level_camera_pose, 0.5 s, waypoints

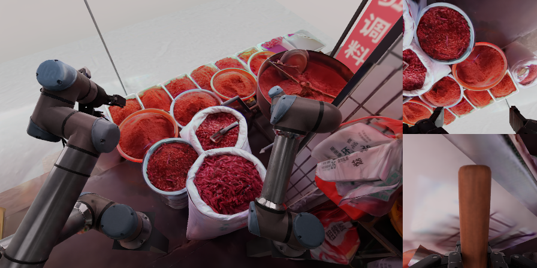R 628 1085 760, 70 65 -28, -71 69 -17, 29. L -347 620 527, 0 89 46, -100 -2 4, 87. Camera 1841, 0 84 54, 100 0 0
R657771440570565472429569483029 L413655382500589546400498504087

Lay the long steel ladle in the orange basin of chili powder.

R654758440570566473429569483000
